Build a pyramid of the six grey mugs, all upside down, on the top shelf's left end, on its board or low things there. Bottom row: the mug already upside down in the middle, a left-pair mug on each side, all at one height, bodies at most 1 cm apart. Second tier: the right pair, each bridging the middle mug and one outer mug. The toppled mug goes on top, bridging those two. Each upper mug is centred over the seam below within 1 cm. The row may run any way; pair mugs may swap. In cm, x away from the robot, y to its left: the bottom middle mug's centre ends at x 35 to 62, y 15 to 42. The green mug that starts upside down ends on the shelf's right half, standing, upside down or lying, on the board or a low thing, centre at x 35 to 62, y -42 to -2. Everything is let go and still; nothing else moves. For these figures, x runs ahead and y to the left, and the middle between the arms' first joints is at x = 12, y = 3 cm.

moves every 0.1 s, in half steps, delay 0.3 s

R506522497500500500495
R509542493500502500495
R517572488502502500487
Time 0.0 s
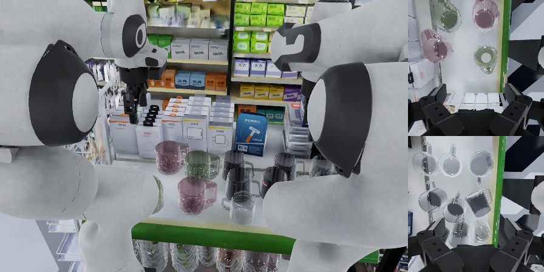C535 R571634445501600497489497401085e556548330 L456630461499600503487503401085e442549341

R525594484500504500490
R526598482500504500493
R528600481500504500489
R529602483500502500489
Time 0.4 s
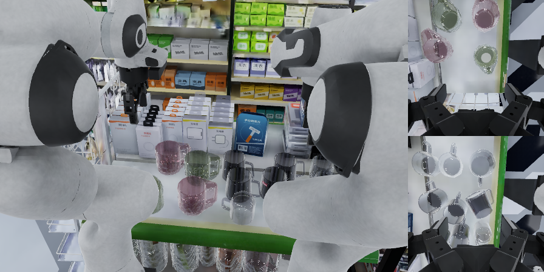C535 R572639445501600498488498401073e556548330 L456630461499600503487503401085e442549341

R531600483500500500493
R530604481500500500490
R530606481498500500490
R530602481498500500490
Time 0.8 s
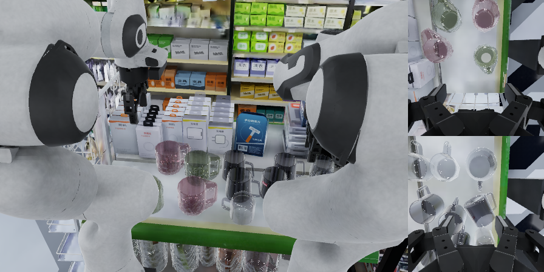C535 R575652443500600499485499401059e556547333 L456630461499600503487503401085e442549341

R523576484
R521568486498500498492
R519560488500500498492
R519556488500498498495
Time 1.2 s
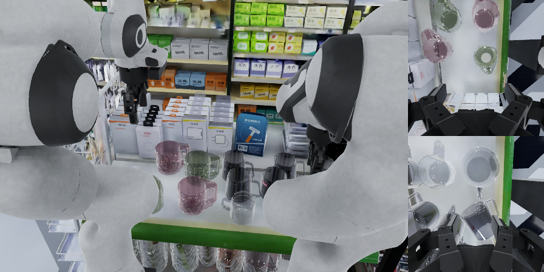C535 R578665441500600500484500401049e557544339 L456630461499600503487503401085e442549341

R519554486
R517548486
R515538489
R513534489498498500500
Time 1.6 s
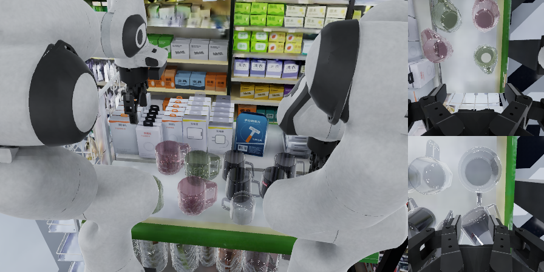C535 R580672440500600501483501402041e558543345 L456630461499600503487503401085e442549341

R513530491
R513532489
R513532489
R511532489
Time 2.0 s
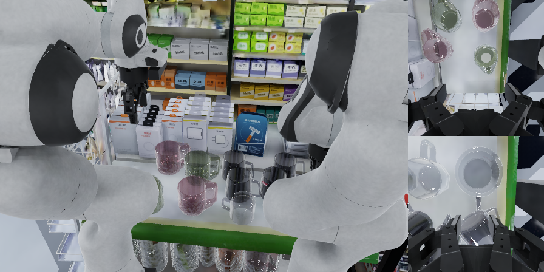C535 R581676440500600501482501402041e559542349 L456630461499600503487503401085e442549341

R511526489
R509520489
R509516491
R507514491
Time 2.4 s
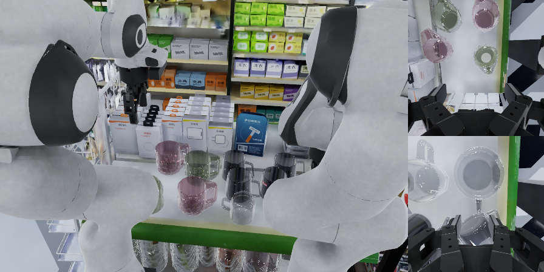C535 R581679439500600501482501402041e560541352 L456630461499600503487503401085e442549341

R507512491
R507512491
R507510491
R505508493
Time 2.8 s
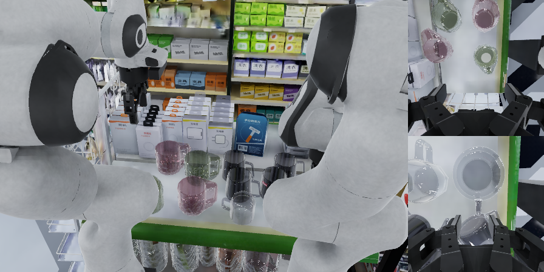C535 R582680439500600501482501402041e560541353 L456630461499600503487503401085e442549341

R502504496
hold
hold
hold
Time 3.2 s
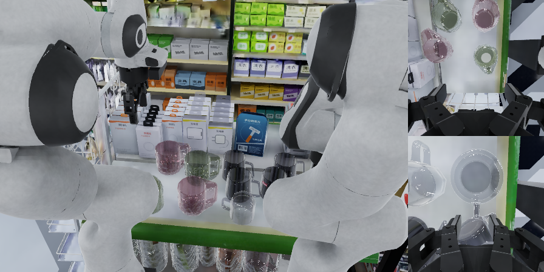C535 R582681438500600500483500401041e560541354 L456630461499600503487503401085e442549341

hold
R500512500
R500528498
R500542496
R499550494
R506548495
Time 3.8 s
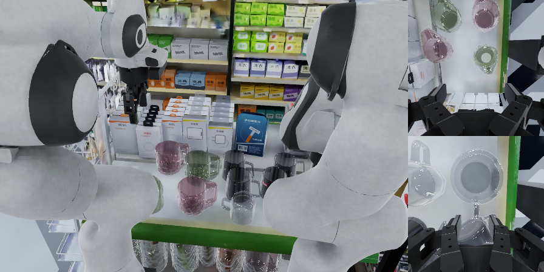C535 R583682438500600500483501401041e561541355 L456630461499600503487503401085e442549341

R510542497
R514534499
R516528501
R512518501
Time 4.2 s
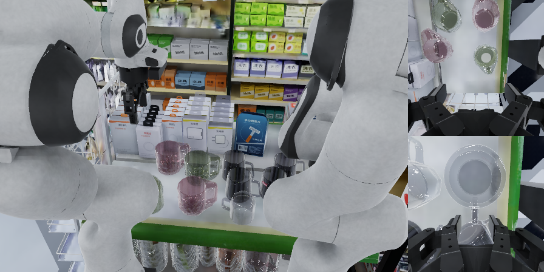C535 R583688437500600501483501401041e562540362 L456630461499600503487503401085e442549341

R510510503
R507504505
R505500508
R505500508500500500460 L481494490500494500500
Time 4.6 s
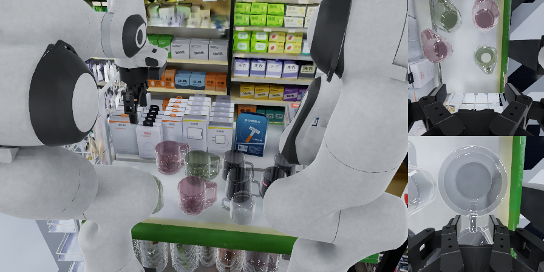C535 R584692436500600500483500401041e564540367 L456630461499600503487503401085e442549341

R505500508500500500460 L460488477500486500500
R505500506500500500463 L435480464500478500500
R505502506500500500473 L417474451498472500500
R502502504498500500482 L423476451500474500500
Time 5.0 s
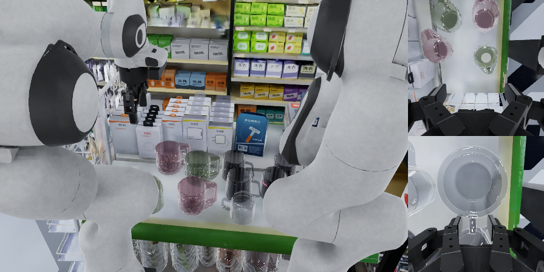C535 R584692436500600500484500401032e564540368 L455630461499600503487503401085e442549341

R502504500498500500487 L423476447500474500500
R500504500498500500487 L423478443500472502500
R500504498498500500487 L431484446498474502500
R500480496 L429486444498474502500
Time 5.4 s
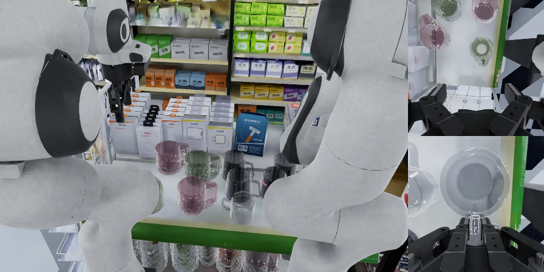C535 R585692437500600501484501401014e564541368 L445626457500600502498502400085e444552336

R500458496 L425486442498472500500
R498448496 L433488448500474500500
R498418498 L435488450500476500500
R498396498 L437486451500476502500
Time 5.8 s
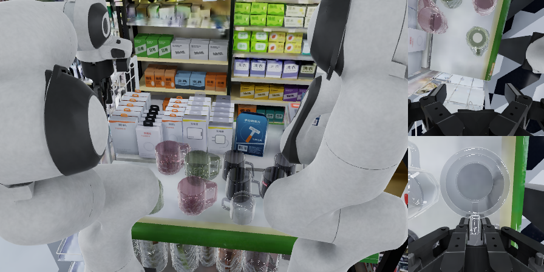C535 R585692437500600500484500401014e564541368 L435622451500600502509502400085e446555331

R496380498 L435486450498476502500
R496396496 L450490460498480502500
R484396495506494497490 L448488458498478500500
R473398494504488498490 L444484459496478500500
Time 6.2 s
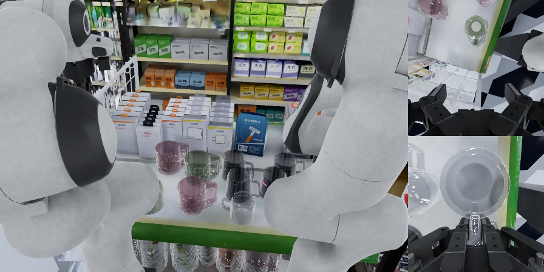C535 R585684438499600498484498401014e562541360 L425620446500600502520502402085e449558327

R466392497502482498490 L436480453496474500500
R446408505504472498490 L425476448496472500500
R431426510504462500490 L419472445498470500500
R428448506504464500490 L429476450498474500500
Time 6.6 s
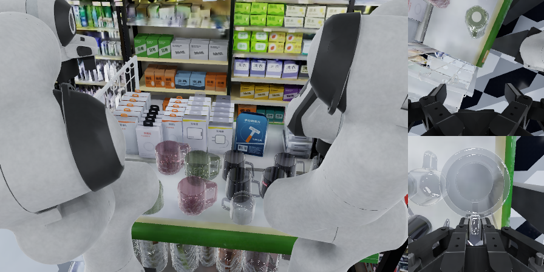C535 R585672438499600499486499401014e559542346 L418618441500600502529502404085e452560325

R422466507502460500490 L429476450498472500500
R418476509500458500490 L429476448496472500500
R428480506500464502490 L440480457496476500500
R420482509500460502490 L448482462496478498500
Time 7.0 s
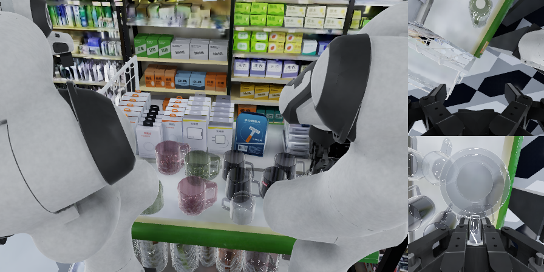C535 R578663440501600500503500400013e558545337 L406614435500600502541502409085e455560325

R413482514500454502490 L455486466496480498500
R403482517498448502490 L468492475494486499500
R395484521498444502490 L478496482494490499500
R393486521498444502490 L489500489494494499500
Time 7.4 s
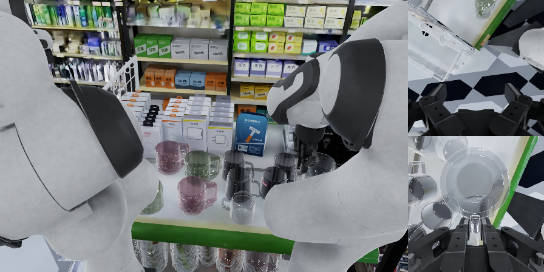C535 R569663442501600501523500403013e561545337 L398611430500600503550503414085e458561325

R396488523498444504490 L493502493494494501500
R396488523498444504490 L493502493494494501500
R396488525498444504490 L493502493494496501500
R396488527500444502490 L493502493494496501500
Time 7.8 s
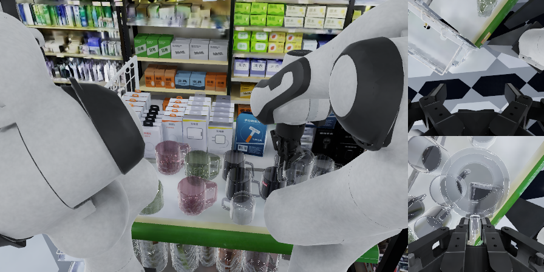C535 R557662445502600501549500413013e563544340 L395610428500600503553502415085e458560325

R394490527500444504490 L495500494
R394490527500442504490 L498500496
R394490527500442504490
R394490527500444504490
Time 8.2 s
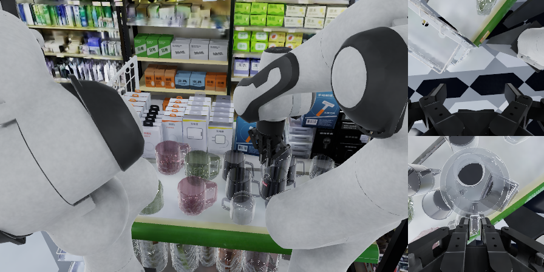C535 R544662448502600500572499431013e565542346 L395610427500600501554501416085e458560326

R392490526500444504490
R392490526500444504490
R392490526500444504490
R390488526500444504490
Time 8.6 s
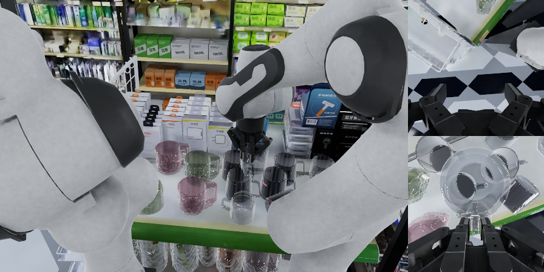C535 R531662452502600500589498455013e564541354 L394610427500600500555500416085e458559327

R390488526500444504490
R390488524500442504490
R390488524498442504490
R389488522498444504490
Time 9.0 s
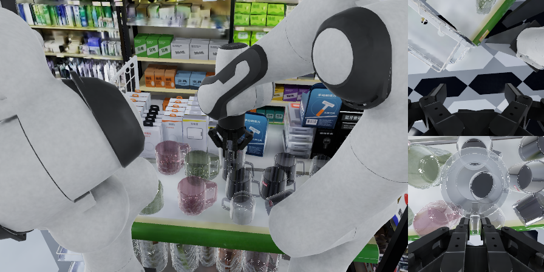C535 R519662456502600500598498483013e561540362 L394610427500600500555500416085e458559327

R389486522498444504490
R389486522498444504490
R389484520498444504490
R389484520498444504490
